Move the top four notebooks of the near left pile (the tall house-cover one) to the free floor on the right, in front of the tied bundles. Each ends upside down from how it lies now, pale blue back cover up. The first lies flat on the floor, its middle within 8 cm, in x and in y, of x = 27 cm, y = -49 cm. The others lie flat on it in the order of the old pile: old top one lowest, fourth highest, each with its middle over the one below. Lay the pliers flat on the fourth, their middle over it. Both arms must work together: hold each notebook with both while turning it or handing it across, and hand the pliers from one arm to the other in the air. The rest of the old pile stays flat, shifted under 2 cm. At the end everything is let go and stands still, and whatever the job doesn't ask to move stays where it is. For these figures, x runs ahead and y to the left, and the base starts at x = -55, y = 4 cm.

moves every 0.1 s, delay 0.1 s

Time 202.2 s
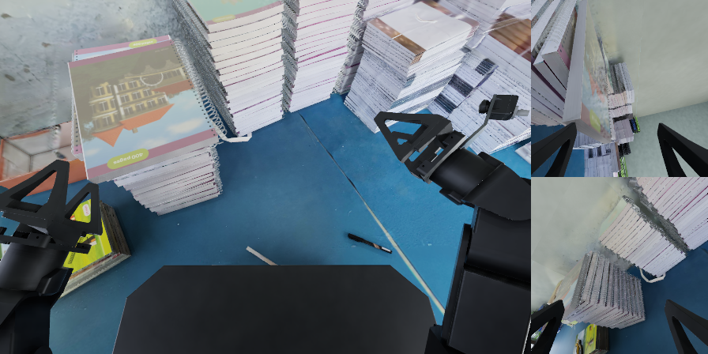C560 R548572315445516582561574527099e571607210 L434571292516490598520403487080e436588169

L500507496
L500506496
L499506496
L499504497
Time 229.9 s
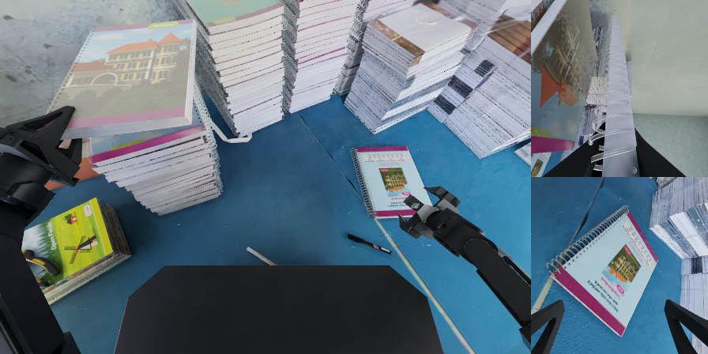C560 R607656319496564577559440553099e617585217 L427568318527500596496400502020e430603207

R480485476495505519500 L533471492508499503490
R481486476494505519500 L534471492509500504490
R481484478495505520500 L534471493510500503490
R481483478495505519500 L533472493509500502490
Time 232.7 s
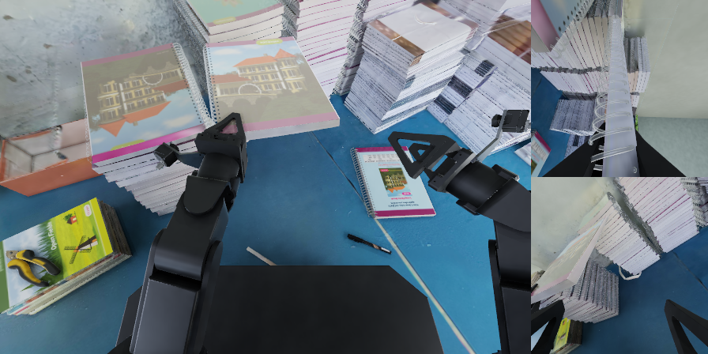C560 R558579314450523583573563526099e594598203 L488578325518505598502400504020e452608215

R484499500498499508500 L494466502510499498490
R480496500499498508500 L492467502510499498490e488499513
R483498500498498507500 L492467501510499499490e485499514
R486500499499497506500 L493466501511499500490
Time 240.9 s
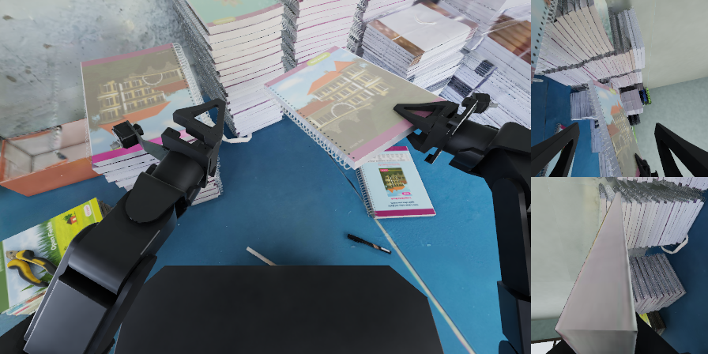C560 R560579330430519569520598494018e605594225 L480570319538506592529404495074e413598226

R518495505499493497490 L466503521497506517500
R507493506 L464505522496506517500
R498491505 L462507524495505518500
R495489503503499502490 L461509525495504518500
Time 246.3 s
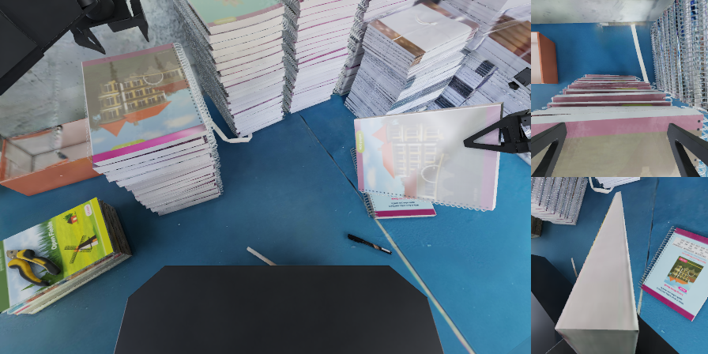C560 R606598326444578527576536554018e638555237 L418583388494595531593494536099e404532298

R543513498502495484490 L492517509496497504500
R542512498503495484490 L497518504498498502500
R542511498503497484490e506485500 L500520502
R540510498504499485490e506486496 L503523501
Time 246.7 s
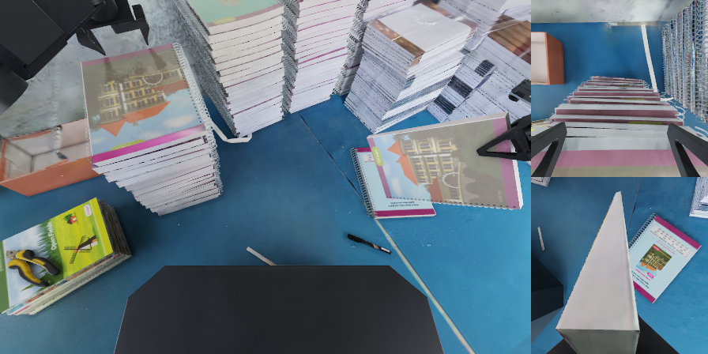C560 R617604325459588525573515566018e638553239 L414587392489596527592499539099e412531303

R535509496506499485490 L510522492
R531509495508501487490 L513519484
R524510491509502488490 L518513482499503500500
R518511490510503489490 L520516479498503499500
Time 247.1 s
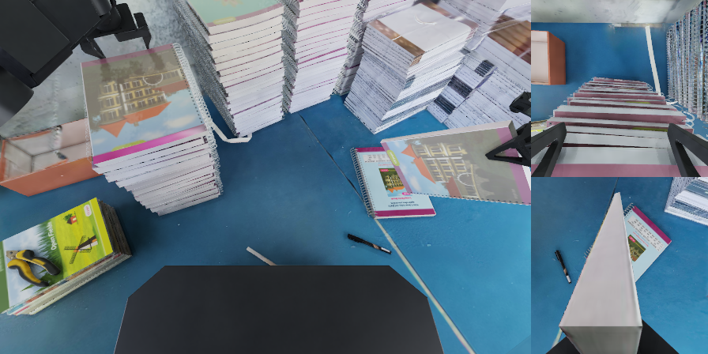C560 R626609326475591534571493570018e639552236 L413591391487595528591500542100e411533302

R513510491513504490490 L521517478497504499500
R509507492515505491490 L521518476496504499500
R503508492516505492490 L520518475496504499500
R498511493516504492490 L521518475496505499500
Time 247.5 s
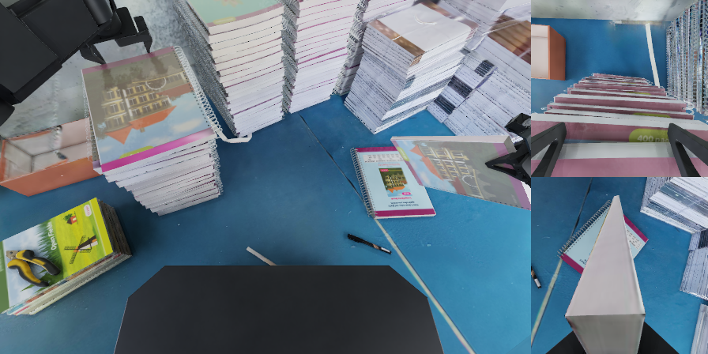C560 R629613324488584553572470563018e639555225 L415590385487595529590499543100e406535298

R497512495514504492490 L521519475496505500500
R496512497514503491490 L521519474496504500500
R498512500513501489490 L521520473496504499500
R499513501511500488490 L522520473495505499500
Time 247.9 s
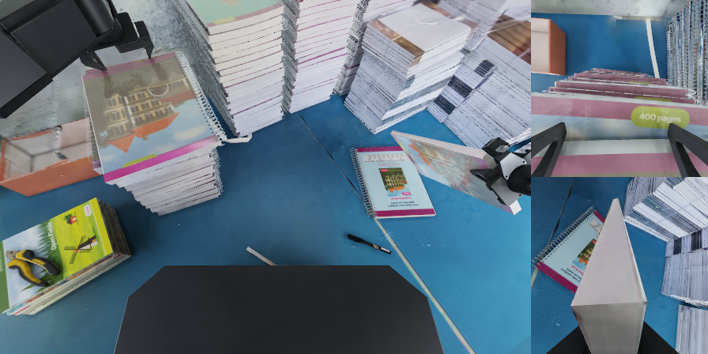C560 R625620324499572569569450553018e634563217 L418590380487594530590499543100e402537295

R498516503509499487490 L519505480495505499500e495497497
R500500500500500500490 L500500500500500500500 B500500500
R500500500500500500490 L500500500500500500500
R513492506505500492490 L497502498498497499500
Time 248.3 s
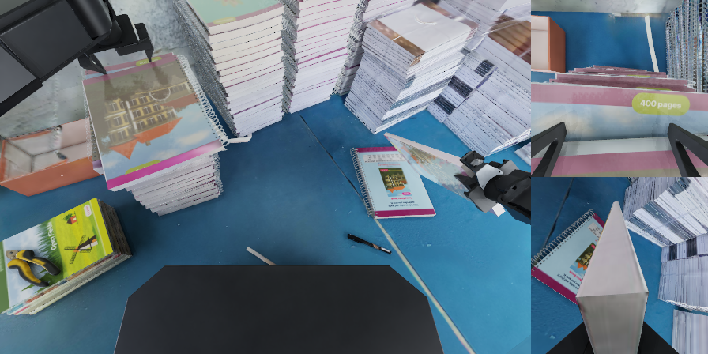C560 R620626324500569573564444552019e631569216 L418590377487595530590499543100e399536293

R518488507505504496490 L504501499
R513492503502502497490 L505501500
R513493502502502497490 L505501500
R513493502502502497490 L505500500
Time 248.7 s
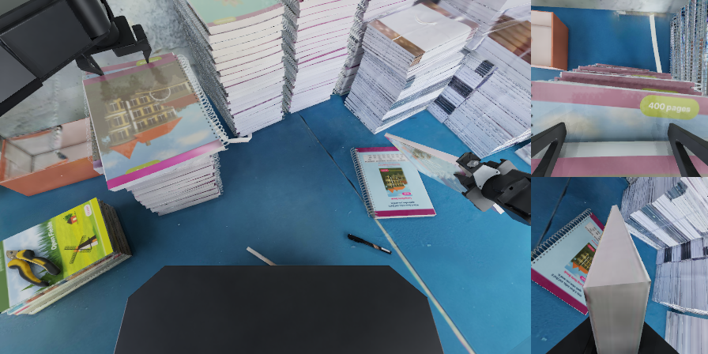C560 R620625325503567575562441551018e631569216 L417590377487595528590499545100e399536293

R513492503502502497490 L504500500
R512494501501501497490 L504500500
R511495501501501497490 L503500500
R508497500 L503500500
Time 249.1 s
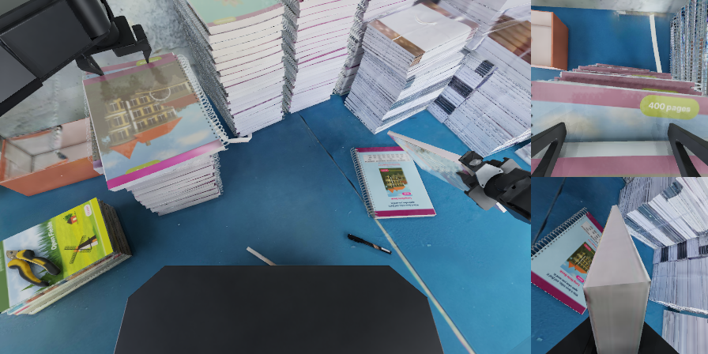C560 R622624325504565576562439549018e631569216 L417590377487595528590499544100e399536293

R504499499 L503500500
L503500500
hold
hold
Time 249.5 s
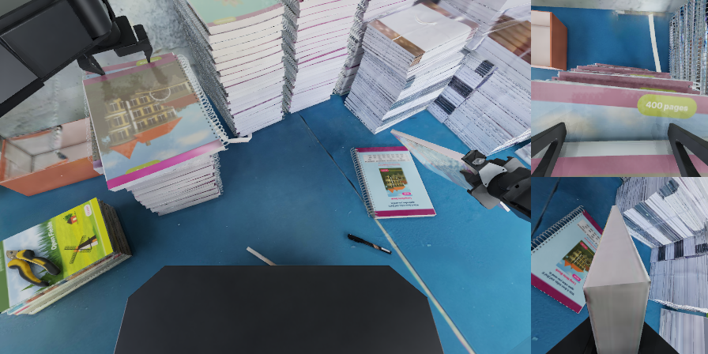C560 R623623326505565576561438549018e631568216 L417590377487595528590499544100e400536294

hold
R500507498501500496490 L505504498499501500500
R499514497503499492490 L510510496498503500500
R490524500503497490490 L512513494497504500500
R479533502501494489490 L513515491497504501500
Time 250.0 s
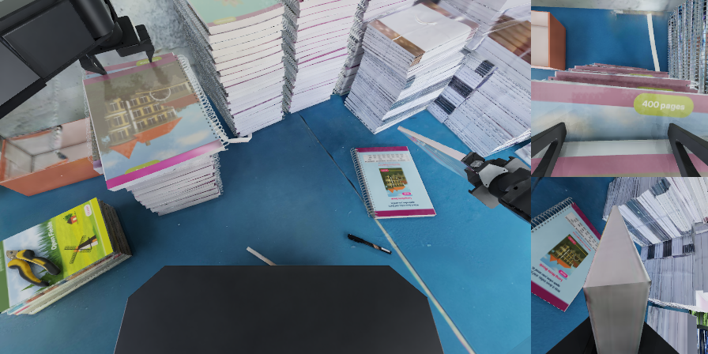C560 R626624327512560579553429546018e630569217 L418590377488595529590499543100e400536294

R476535507501494489490 L514516488497504501500
R478528514503494488490 L515517484497504500500
R483520517505494488490 L513502486496504500500
R485519516504495487490 L510487489495504500500
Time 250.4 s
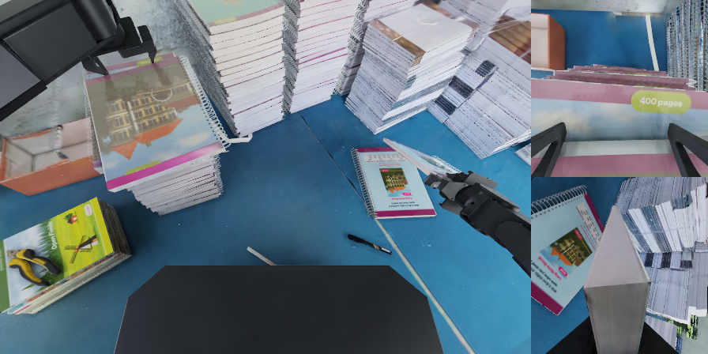C560 R620637328516555582533419548018e626576220 L420590376488595529591499542100e400536294

R488516510502497492490 L506486494497503501500
R485520509501496493490 L502477498502502501500
R484521512503494487490 L499469498505501501500e489478495
R482522517504495487490 L498469490511501500463e479484485
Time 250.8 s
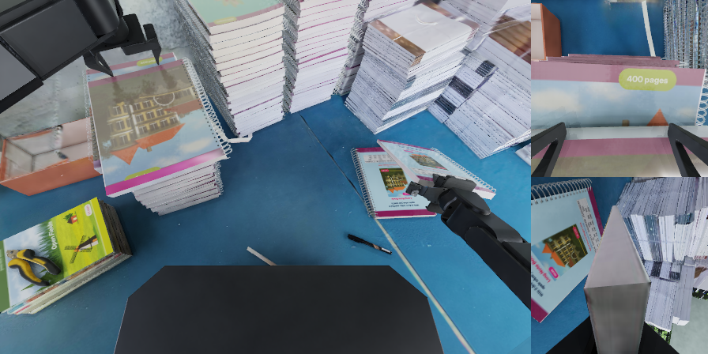C560 R617644331519549585514413547018e621581225 L425587373490596526592499539100e399534293

R480524517504494487490 L498474482515501501463
R486517510502497493490 L506488472515503499477
R492509505 L512495469516505498500
R496500503 L512494467516504498500
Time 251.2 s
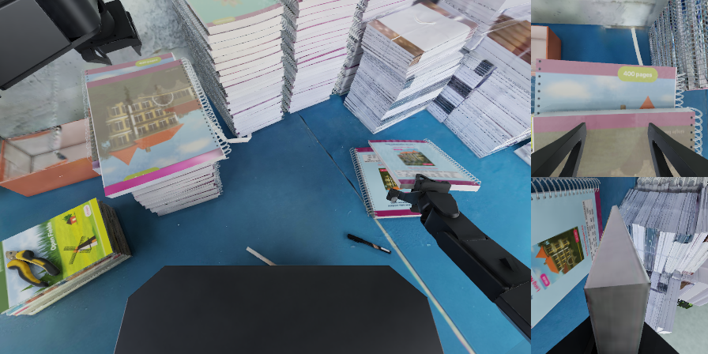C560 R613651335520542588498410544018e616586231 L425578367490589545592491538061e391534286

R495496505 L510491468517503498500
R494496505 L511490469517504496500
R494495505 L509491468515503495500
R494496505 L506491467514502494500
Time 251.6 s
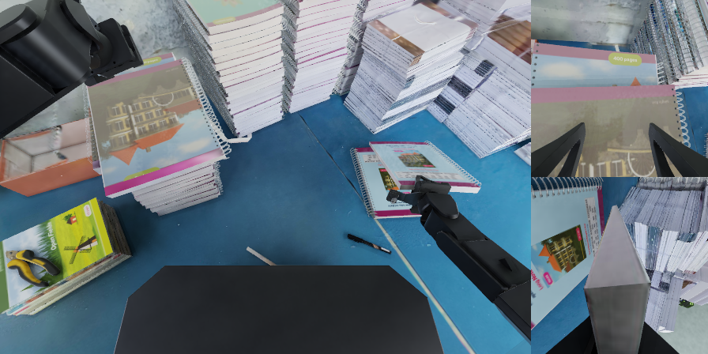C560 R613652335521543588498410544018e616586232 L430576356496576565592478531062e384544273

R495496505 L507491468514502494500
R495497503 L506493467513502492500
R496498501 L506493467512503491500e495531454
R498499500 L502492467512501491500e497531450
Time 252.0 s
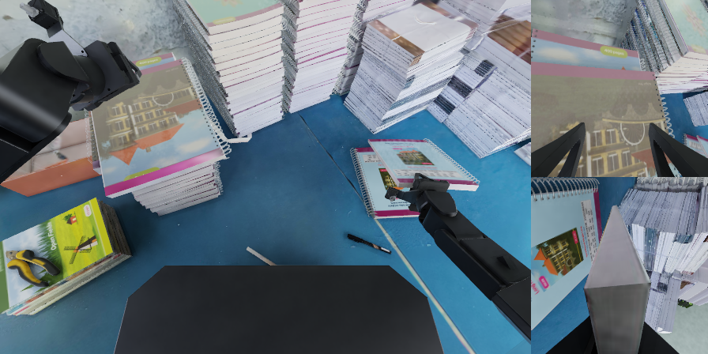C560 R612651336521542588498410543018e616586232 L433574345505562578590463523062e381556259

R499499500 L502492468512500489500
R499499500 L507493468511502487500
L506494468511502488500
L505495468510501488500
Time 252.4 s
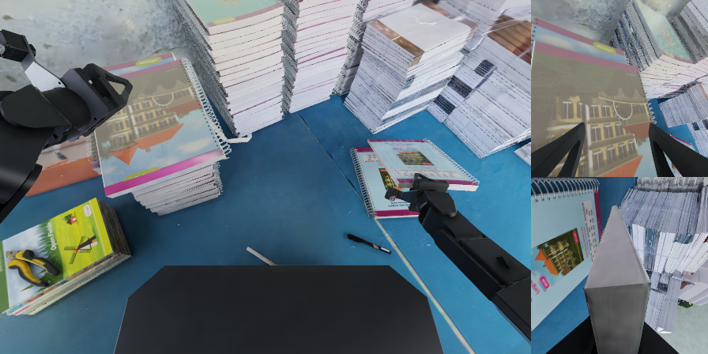C560 R612651336521542588498410543018e615586232 L435572333516547587583446514062e381567238

L504495468510501488500
L504494468510501487500
L502496468509500488500
L502496469510500488500e524514441
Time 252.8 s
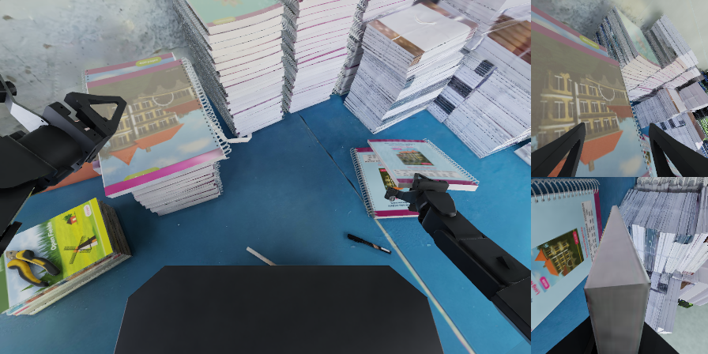C560 R612651336520542588498410543018e615586232 L437571321526529592572431502062e385575216

L503497469509501488500e527511442
L500499469509500487500
L500498470509500488500
L498503471507499488500
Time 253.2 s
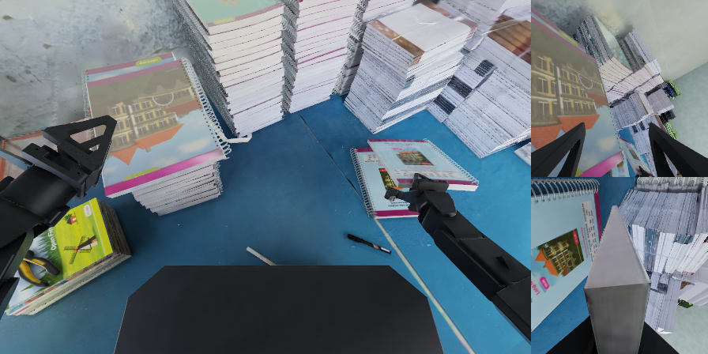C560 R612651336520542588498410543018e615586232 L441568309534508594558420486062e395579195

L497505472506499488500
L495510476504497489500
L494514480503495489500
L493519484500494488518
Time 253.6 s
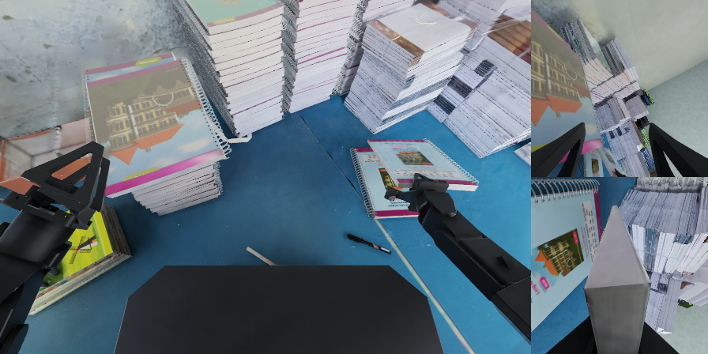C560 R612651336520542588498410543018e615586232 L442567298534491594543413476062e405579179

L492524487497493488518
L492528492495491488510e530505483
L492532495493490488500e532508487
L493534496493490487500
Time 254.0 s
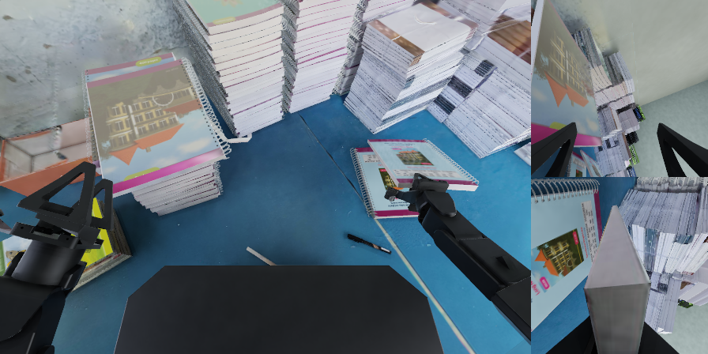C560 R612651336520542588498410543018e615586232 L439574294522487597530407480079e415580172

L493534496492490487500
L494533496492491488500
L496528496494493491500
L496533497492494492500
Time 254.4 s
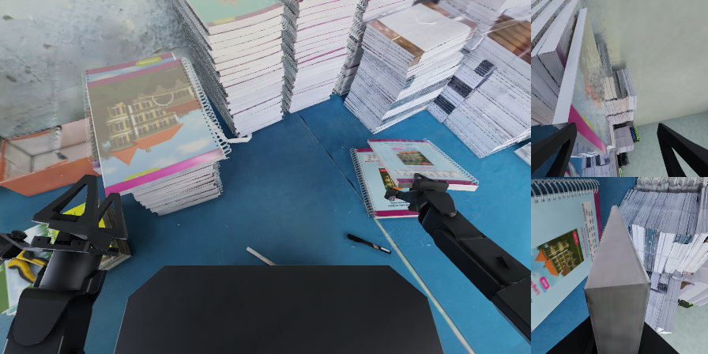C560 R612651336520542588498410543018e615586232 L437581293508488599515402487079e425584169

L496533497491496494500
L496534498491497496500
L496534498491496496500
L496535497491496495500
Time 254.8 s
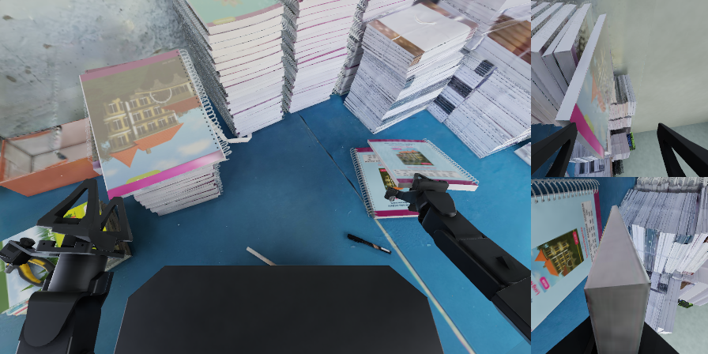C560 R612651336520542588498410543018e615586232 L436584293502489599509401489079e429585168

L496534497491496495500
L496532498491496496500
L497527498493497496500
L499511498498498496500
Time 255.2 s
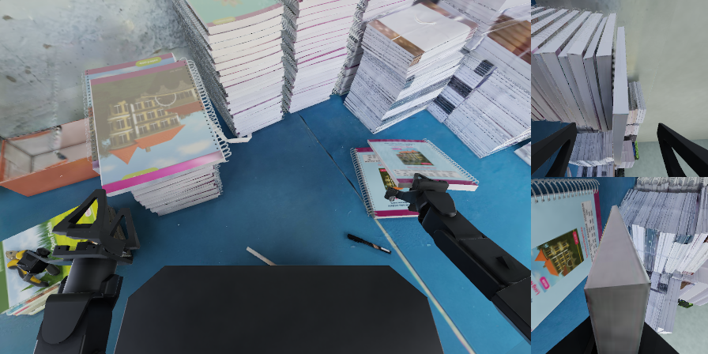C560 R612651336520542588498410543018e615586232 L434594292497498600504400498079e432586168

L500507499498499498500
L500505499
L501502500e504500500
Le505500500
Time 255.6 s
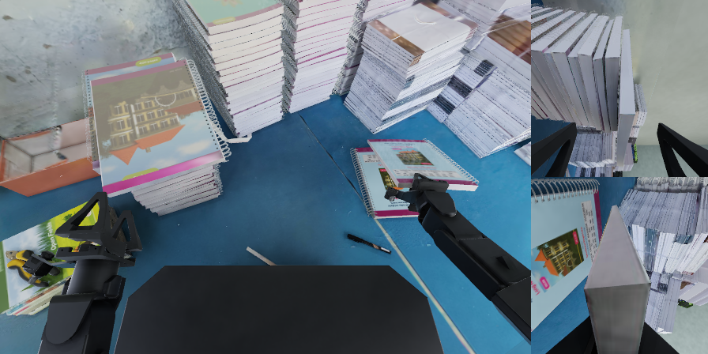C560 R612651336520542588498410543018e615586232 L434596292495499600501400499079e433586168

hold
hold
hold
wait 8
R499507500500498501490 L506499508
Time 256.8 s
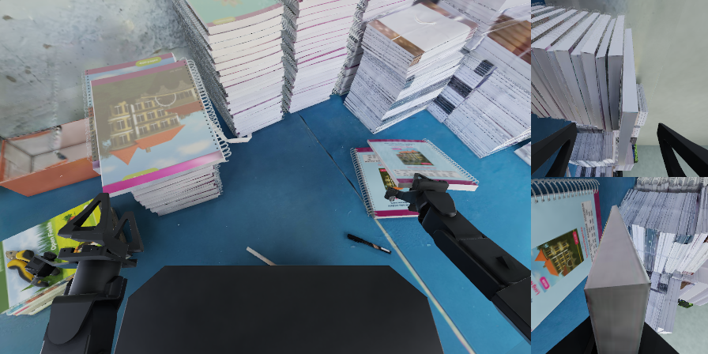C560 R612651336520542588498410543018e615586233 L434596292495500600501400500079e434586168

R500515500500496501490 L512498516500501500500
R502524499498497501490 L510493525502501498500
R507528498497498500490 L508492527502501498500
R507527498497497500490 L504493528
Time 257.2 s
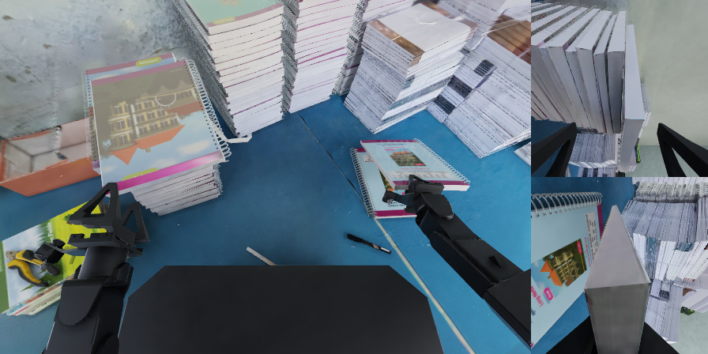C560 R610656337513541590499409542018e613588235 L436596298496501600502400501079e434590173

R508524499498498500490 L504494528
R509523498495500500540 L503495518501501499460
R507526495491501501540 L503496507502501500460
R506529490489502502540 L503499500500501500460
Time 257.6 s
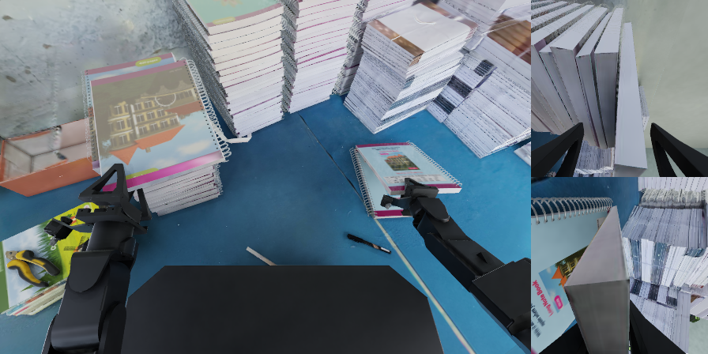C560 R610662338509543590499410543034e610589239 L436595306495500600500400500055e434595181

R507533486488503502525 L504500500499501500460
R506533486488502501510 L504498500500501500471
R505533486488502501500 L503504500499501499484
R506533486487502502500 L503504500499501499484
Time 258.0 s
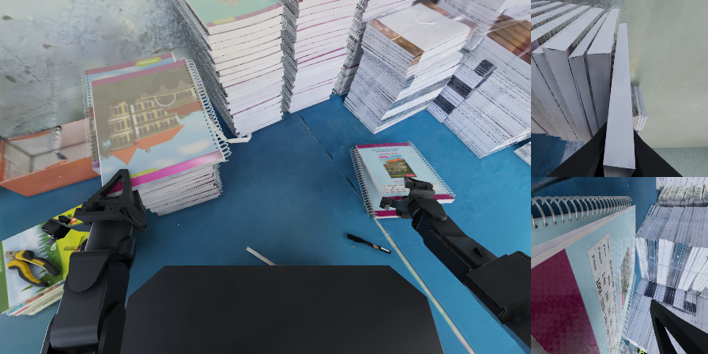C560 R611670337508552585502414552070e609590242 L436593306494498600501400498017e434595181

R506532485487502502500 L503504500499501499484
R505529482489502501500 L503489500500501500490
R505526478490502501500 L503475500502501500490
R505521471492501501500 L503461499505501500490e503501501
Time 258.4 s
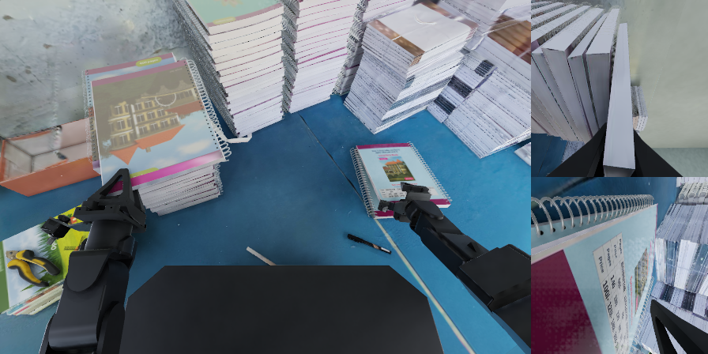C560 R612677335508560580505420560070e607590245 L436593306495500600501400500017e433595181

R504517464494501500500 L503451499508501499490e505502502
R502516459494500500500 L504443492509500499490
R504516457493500500500 L506438485510500499490
R506512465494500500500 L505437483511499500490
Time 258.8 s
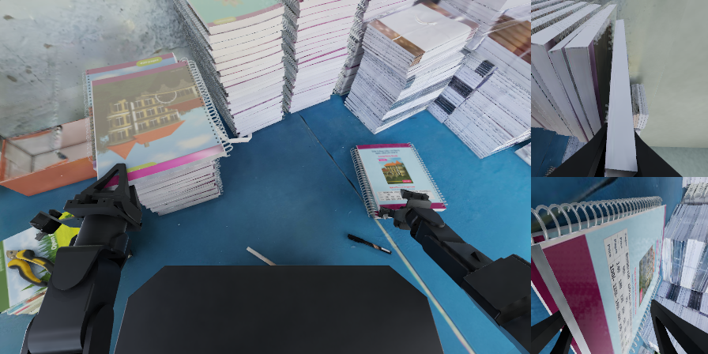C560 R611679328507562578507421561070e609590241 L437588305497504600501400504017e433595181

R504502469495501504500 L510431482512500501490
R504494468495504508500 L515425483514500500490
R503482470496505513500 L523432491515502500490
R501480470494506516500 L528444502514503500490
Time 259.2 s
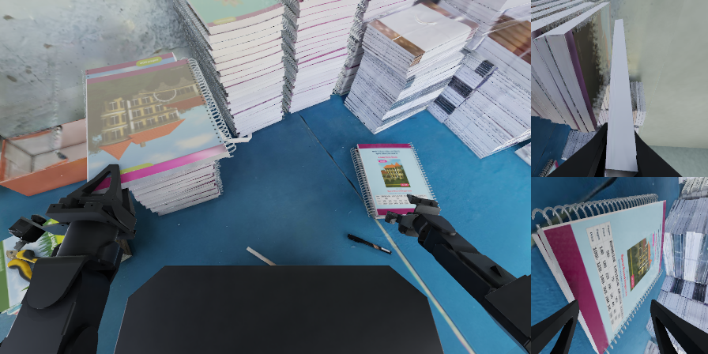C560 R612673323505562578517422561070e614587232 L441579300497505600501400505017e433593178

R494480472494505517530e514488464 L531457511512504499490
R489479476495505517530e510490467 L528459514512503499490
R486481478495507519518 L526458515513502499490
R484483477494505518500 L526461515512503498490
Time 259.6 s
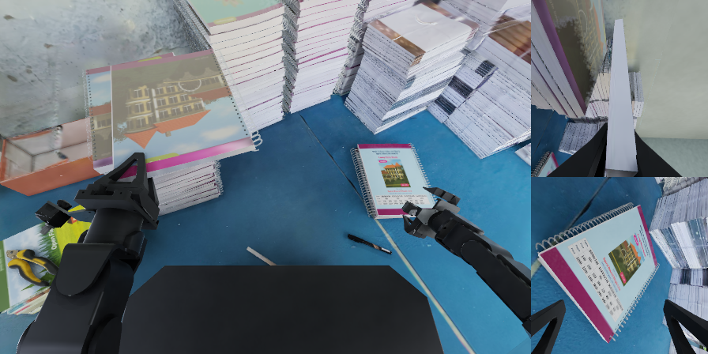C560 R610660320496563578543431558098e620583221 L452577304502505600502400504017e435598185

R487483478494506517500 L526463514511503497490
R485484477494506517500 L524463514511502498490e518513528
R484484478494506517500 L523462514511502498490
R484485478493505517500 L523461514512502497490
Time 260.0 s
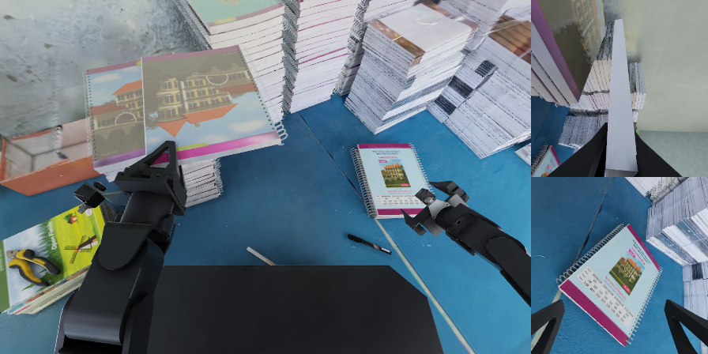C560 R603647318487561578566446553099e622580214 L463578310507505600503400505017e439602194

R485484479494505517500 L523461514512503497490
R485484480494505517500 L523462514511502497490
R484485479494505518500 L522463515511502497490
R483485480495505518500 L522462515511502496490
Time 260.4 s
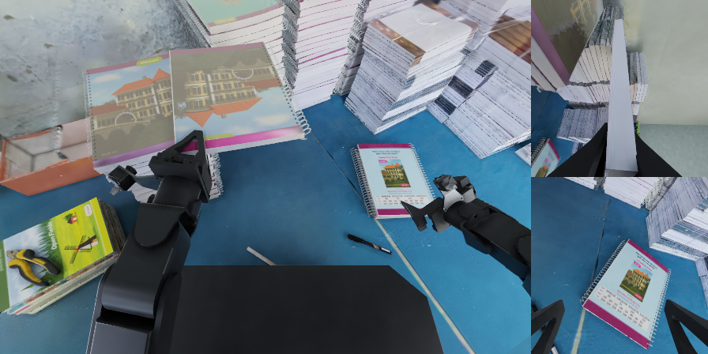C560 R598634316479558578582467547099e621579207 L473578316513505599503400505017e443606203

R482486480495506518500 L522461515511502497490
R479487480494506519500 L522461515511502496490e508505533
R478486481495505519500 L521461515511502496490e506504533
R481484484496505518500 L521461515511503496490
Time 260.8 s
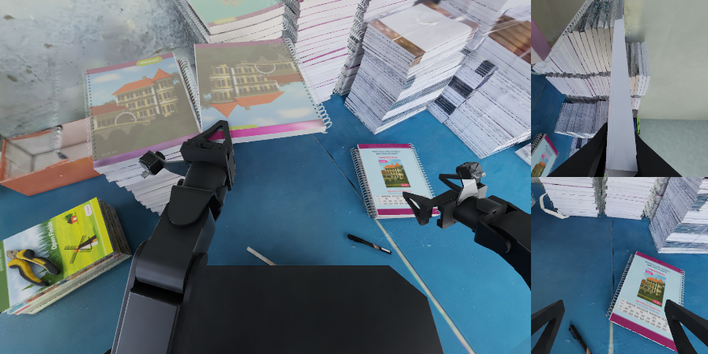C560 R591621314472553580592491539099e619580202 L483579322517505598504400505017e446608212

R480485485495505518500 L512462508510501496490
R477484485495504518500 L502461503510499495490
R483495486496502512500 L496459500511498495490e496499512
R482495488497501511500 L495458500511498495490e494499512
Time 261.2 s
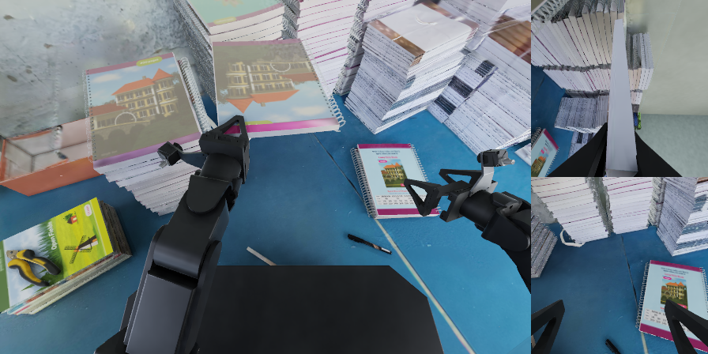C560 R584609313466546582594514531099e615582198 L488579325519506598503400506017e447608217

R480493489495502515500 L497458500512500496490
R480492489497500512500 L496459499511500496490
R479491491497500511500 L495464499509499496490
R478488494496501514500 L496474499506499497490
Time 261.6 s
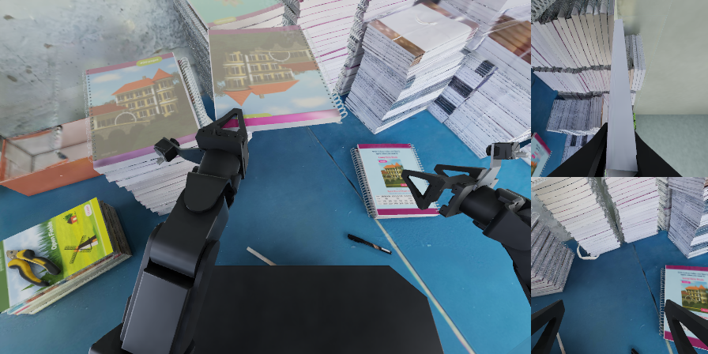C560 R578601312461541582591529528099e611585197 L488574325519500598502400499017e445608219

R475486495498500513500 L499488499503499498490e493498506
R474484498499499513500 L499497500e492498504
R472482500499498514500
R471482500499498513500
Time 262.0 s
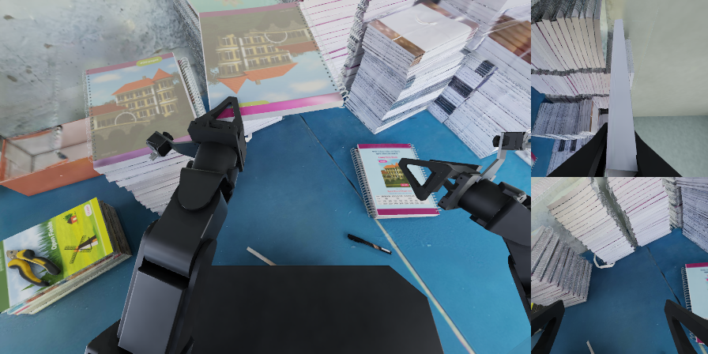C560 R571592312456535583585546525099e606589197 L487569325518495598499400495017e445608221

R469482500499498514500e476517507
R468482500499498514500e473518508
R469482501500498514500
R477490500500497509500
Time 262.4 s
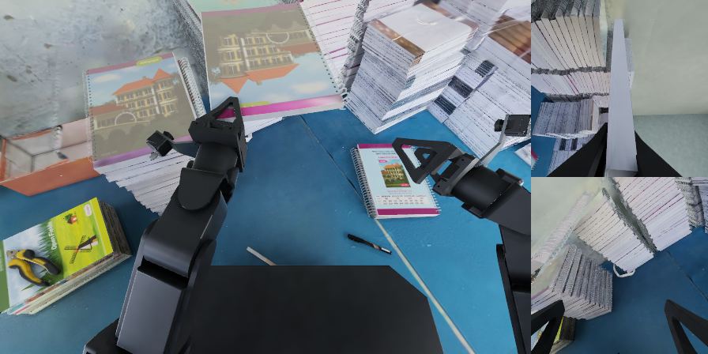C560 R561582314451526583575561525099e599595201 L487569325518495598500400495017e444608221

R482495499499498507500 Le493498503
R483497500498498507500 Le493498503
R481495500499498507500
R484497500499498506500
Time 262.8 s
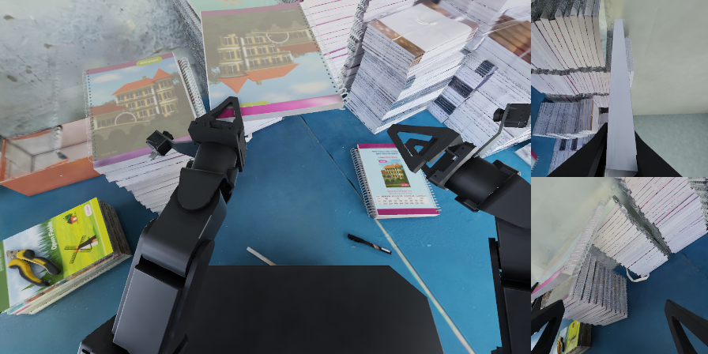C560 R556576314449521583569567526099e594598205 L487569325518495598500400495017e442608222

R486501499498497505500
R487503499498498505500
R488503500498498504500
R488503500498498504500
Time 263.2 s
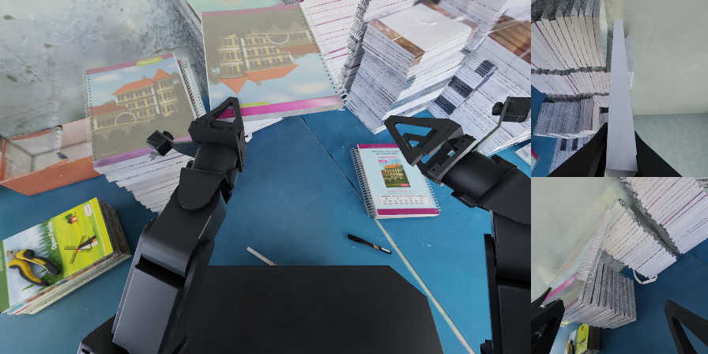C560 R552573315447518583565571527099e592600207 L487569325518495598500400495017e442608222

R489502500499498504500
R489503500499498504500
R490506499498498503500
R493507500498498502500
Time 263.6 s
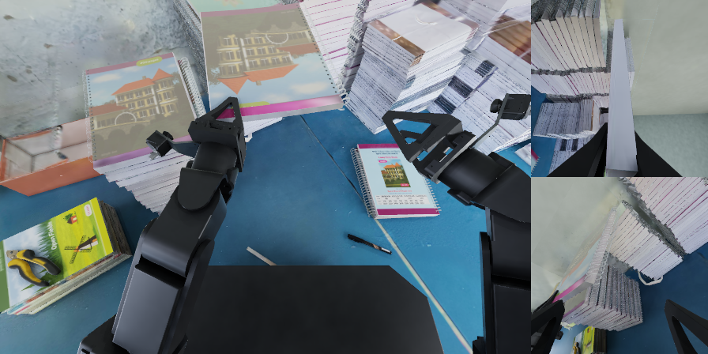C560 R550571315446515583563573527099e590601208 L487569325518495598500400495017e442608222

R494508499498498501500
R494509500
R494509500
R494509500
R497508500
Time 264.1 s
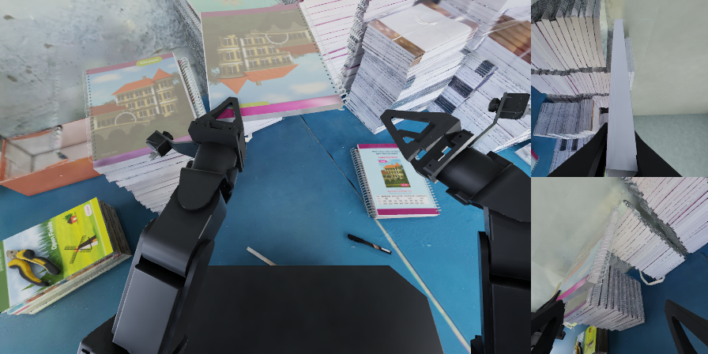C560 R549570315446515583562573528099e589601209 L487569325518495598500400495017e442608222

R499508500
R500507500
R500504500
R500502499
